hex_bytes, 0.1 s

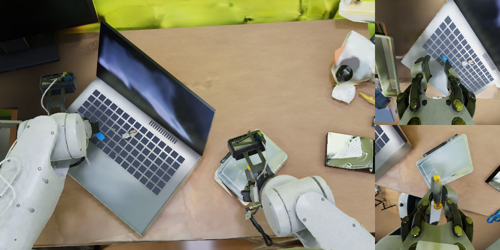R 147 982 207, -14 93 34, 94 1 35, 19. L -234 981 336, -3 92 40, 99 -3 14, 31. Camera 1085, 0 94 33, 100 0 0

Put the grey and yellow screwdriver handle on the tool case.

85C83E83D7F07F5823FFF7FA80281383D7F6789BE2
